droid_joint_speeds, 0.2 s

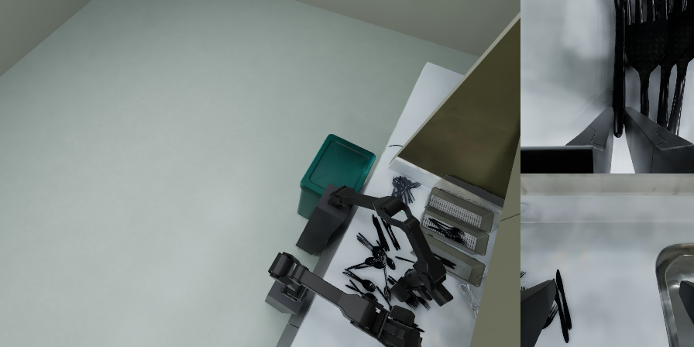R joints -1 70 75 -44 0 0, 353 -229 282, 78 -1 -63, -1 -100 0, 85. L joints -26 125 96 -57 0 -7, 386 36 16, 7 -2 -100, -33 -94 0, 7. Camera -63 -363 1263, -23 37 -90, 85 52 0

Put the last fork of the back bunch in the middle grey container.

[0.00, 0.00, 0.00, 0.00, 0.00, 0.00, 0.01, -0.01, -0.12, 0.41, -0.51, -0.02, -0.02, 1.00]
